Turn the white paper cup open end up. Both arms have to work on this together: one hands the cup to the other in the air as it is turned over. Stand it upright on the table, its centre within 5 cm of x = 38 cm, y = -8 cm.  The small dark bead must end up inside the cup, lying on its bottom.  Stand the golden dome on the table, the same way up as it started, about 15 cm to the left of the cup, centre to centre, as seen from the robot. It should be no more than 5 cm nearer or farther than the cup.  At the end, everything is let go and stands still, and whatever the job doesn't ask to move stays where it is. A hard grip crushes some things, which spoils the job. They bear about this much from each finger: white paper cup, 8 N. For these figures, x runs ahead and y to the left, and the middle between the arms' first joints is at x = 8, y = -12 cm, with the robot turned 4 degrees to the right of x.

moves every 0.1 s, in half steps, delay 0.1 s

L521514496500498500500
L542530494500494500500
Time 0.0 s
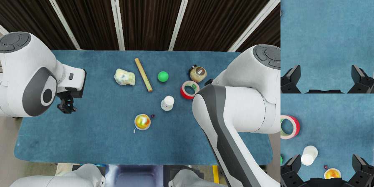C569 R565645294501600500491500400085e556560176 L437646302500600498496498400085e432559185

L565548491500490500500
L582562486500488500500
L583568484498488498500
L583572482498488498500
L583572484496488497500
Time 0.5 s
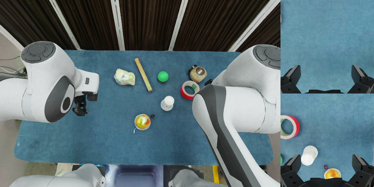C569 R565645294501600500491500400085e556560176 L448652300499600500500500400085e433559185

L584574487496488497500
L563558490496490497500
L565560491496490499500
L567562489496488497500
L580570486496488497500
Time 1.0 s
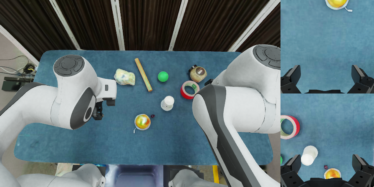C569 R565645294501600500491500400085e556560176 L460660299499600500505501400085e434558189

L564560486496490497500
L564562485494490499500
L568564485494488499500
L578568485496486497500
L564558486495490497500
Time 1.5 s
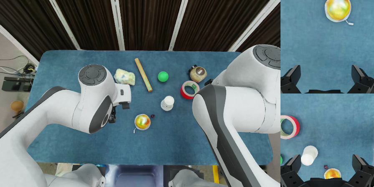C569 R565645294501600500491500400085e556560176 L472669297499600501511501401085e435555195

L564562485494490499500
L568564485494488499500
L580568486496486497500
L566556487495490497500
L570558486493490496500
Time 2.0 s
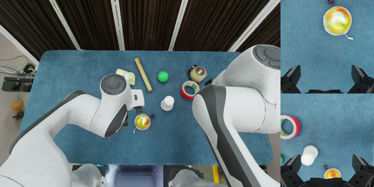C569 R565645294501600500491500400085e556560176 L482677296499600502516502401085e438553202

L576560489493488496500
L582560490495488497500
L571554490495490497500
L563550490492492498500
L552546494494492499500
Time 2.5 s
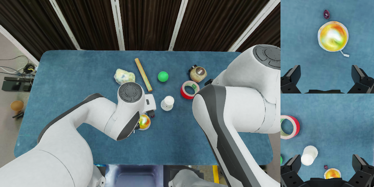C569 R565645294501600500491500400085e556560176 L495686293500600502522502402085e443552213

L545542499496492501500
L541538500496494501500
L535534501496496501500
L528530502
L524528503
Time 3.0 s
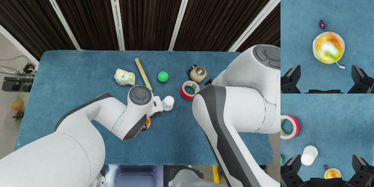C569 R565645294501600500491500400085e556560176 L502690292500600501525501403085e446552221

L520528502498496502500
L520528502
L520526502
L516524501
L512520502
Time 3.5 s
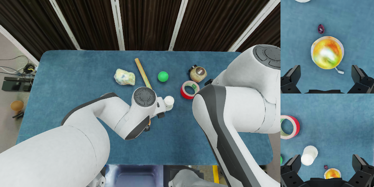C569 R565645294501600500491500400085e556560176 L504692292500600501526501403085e447553225

L507518504
L505516503
L505514503
L506514501
L506510501
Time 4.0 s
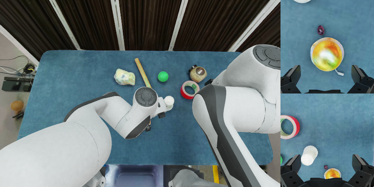C569 R565645294501600500491500400085e556560176 L505694292500600501527501404085e447553227

L504506501
hold
hold
hold
L498496500
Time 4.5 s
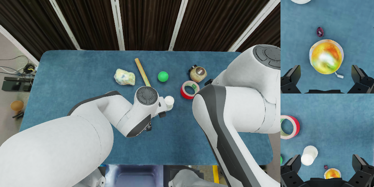C569 R565645294501600500491500400085e556560176 L506695292500600499527500404085e448553230

L498496500
L498496500
L498496500
L496496499
L496496499
L496496499
L496496499
L496496499
L496496499
L496498499
L496498499
L496500497
L496500497
L496502497
L496502497
L491516494
L487530493
L487548493
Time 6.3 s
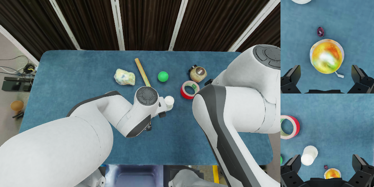C569 R565645294501600500491500400085e556560176 L506695292500600500527500404085e448553230

L490564498
L498558500
L506562499495498495500
L512560502493498494500
L513556505493498494500
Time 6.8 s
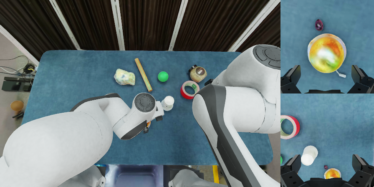C569 R565645294501600500491500400085e556560176 L502701291498600502526503404085e448554235

L513554505493498494500
L515548505495498495500
L517542506495498495500
L519536506495498495500
L521536506495498495500
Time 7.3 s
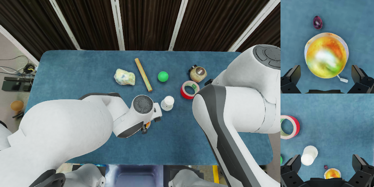C569 R565645294501600500491500400085e556560176 L501708291498600502527502404085e449556243

L523536507497500495500
L523532507497500495500
L523528507495498495500
L523526507495498495500
L521522508495498497500
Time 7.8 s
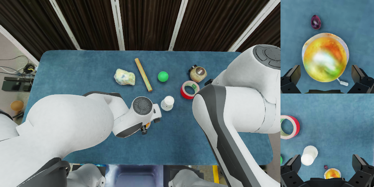C569 R565645294501600500491500400085e556560176 L501710290498600502527502404085e450557246

L520522510
L520520510
L521520508
L521520508
L519520508
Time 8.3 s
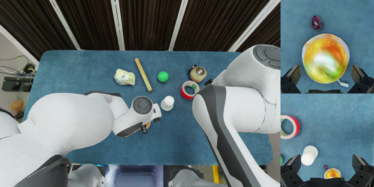C569 R565645294501600500491500400085e556560176 L502711291499600501527502404085e450558247

L517518506496500497470
L512516502496500497470
L506512499498500498472
L501502494498500500482
L499502494498500500482
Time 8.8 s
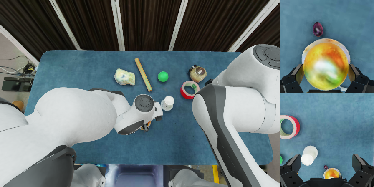C569 R565645294501600500491500400085e556560176 L504712292500600500527500404073e451559250

L499502494498500500482
L499502494
L499502494
L499502494
L499502494
L499502494
L499502494
L499502494
L499502494
L499502494
L499502494
L499502494
L499502494
L495488495
L493474494
R495510505500510500488 L474450499
R490522510500518500488 L452428507
R482534517500528500490 L421418517505504503490
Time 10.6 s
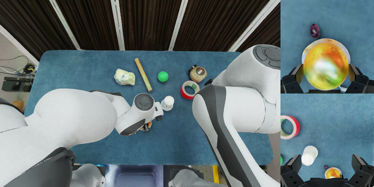C569 R565645294501600500489500401078e556560176 L505711291501600497529496404073e450558248

R475548521500534500500 L398416520509504504490
R475554523498534502500 L391424515511504504490
R475560523497536504500 L382440509509506506490
R476560526497536504500 L378454508509506506490
R476560526497538504500 L376462507507506504490
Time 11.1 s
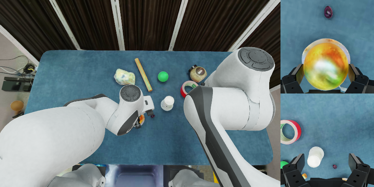C569 R561651297502600501471502404073e555558180 L492701295502600497527496404073e446554234

R476560526497538504500 L376472507505508503490
R475558523497538504500 L378478508505508503490
R475558523497538504500 L380480508505508503490
R482546517497530504500 L410482502506506501490
R482548519498530502500 L412486502506506501490
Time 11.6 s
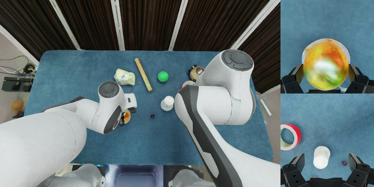C569 R557658301502600501451501413073e553555188 L474700298501600497523497403073e443552228

R480552520500534502500 L407488504506506501490
R477554522499536504500 L405490505508508502490
R472562525499542504500 L398504508508506502490
R470568527497546504500 L396514508508506502490
R475560523497538504500 L418514504508506502490
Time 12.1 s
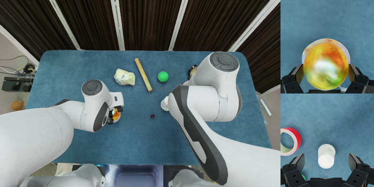C569 R554665305502600501434502425073e552554195 L459702300501600497521497402073e441552229

R472564525497540504500 L430528502505506503490
R469568530497546504500 L440538502504506503490
R467572534499552504500 L455542501504506503490
R462576537497554505500 L463542501
R471558531497540505500 L476528499
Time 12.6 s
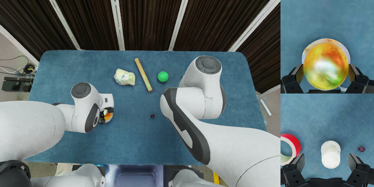C569 R550674308503600501418503443073e551552204 L449706301500600499520499402073e438553235

R473554531497536505500 L484518499
R475550532497536505500 L489508502
R475548532499534504500 L491502506
R481538525497526504500 L489498506
R483536523497522504500 L488496508
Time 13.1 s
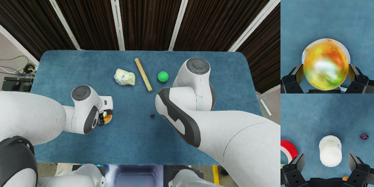C569 R545683313501600501406501466073e552552216 L447712300500600498518498402073e437555242

R487532522498520502500 L489496506
R489530522500518502500 L489498506
R490532520498516500500 L491498506
R490530518498514500500 L491498504
R490530518498514500500 L491498504
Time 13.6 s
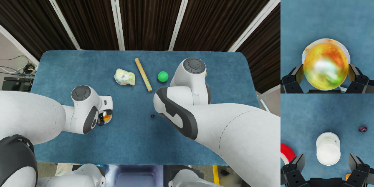C569 R543686315500600500403500476073e553552221 L447712301500600499518499402073e437555242

R492530519498514500500 L494498501
R495526515498510498500 L496498499
R497522514498506498500
R500518512
R500516510
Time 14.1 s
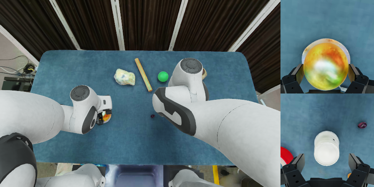C569 R542688316500600500402500483073e553553225 L446712301500600500519500402073e437555243

R500514510
R500514510
R500512508
R499510506
R499506504
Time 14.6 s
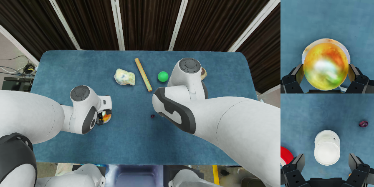C569 R542690317500600500401500483073e554553227 L446712301500600500518500402073e437555243

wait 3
R500496498
R502496498
R502496498
R502496498
R502496498
R502496498
R502496498
R502496498
R502496498
R502496498
R502496498
R502496498
R502496498
R502498498
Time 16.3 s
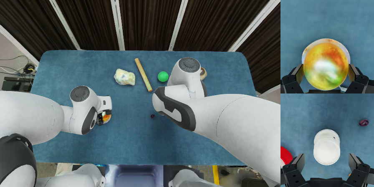C569 R541691317500600500401500483073e554553229 L446712301500600500518500402073e437555242

hold
R501500496
R501500496
R501500496
R501510494 L502500500498500500514
R499520494 L502500500498498500512
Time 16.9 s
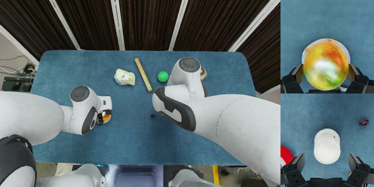C569 R541690318500600500401500483073e554553228 L446712301500600500518500402073e437555242

R499536494 L500500500498498500512
R499550496 L500500500498498500505
R496564499 L500484500
R494574501 L502468502
R491574504499502506500 L504444503
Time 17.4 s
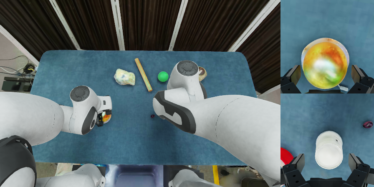C569 R542693316503600501401503483073e555554230 L446711301499600499519499402085e437554240

R491570504499502506500 L507426506
R493556507499502506500 L522418504502502498500
R493544507 L534416503504500499500
R493532507 L559430500502496498460
R493524507 L578446498503492496460
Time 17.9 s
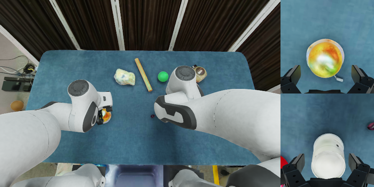C569 R542701316502600500401502484073e557555237 L449699301499600499521499402084e439552225

R493522507 L570468498501490496460
R493520507499500504486 L578482499501488496471
R493520507499500504486 L577492501498486498487
R495516505497500504488 L579496502496486497495
R495510505 L560498504497490495500
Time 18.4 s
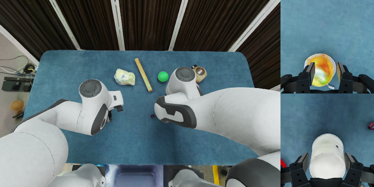C569 R542703316501600500401501484059e557556239 L462693299498600501527502404038e441552215

R496504507 L554502507497492495500
R496502507 L547506508497492495500
R499500504 L548508506495492495500
L548508506495492495500
R500500498 L545510507493492494500
